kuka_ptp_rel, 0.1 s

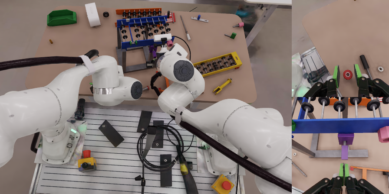R joints 12 -42 52 -163 21 166 33, 300 -50 157, 60 24 -77, 27 -96 -9, 0. L joints -12 -33 -60 -159 16 113 -130, 216 244 72, 40 66 -64, 86 -51 0, 32. Camera -258 -27 1010, 40 1 -92, 6 -100 1

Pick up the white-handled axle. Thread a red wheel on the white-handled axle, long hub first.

R: PTP_REL {A1 1.72, A2 -1.31, A3 -2.83, A4 -0.58, A5 0.27, A6 -1.88, A7 -1.95}
R: GRIP(0.1)
L: GRIP(31.7)
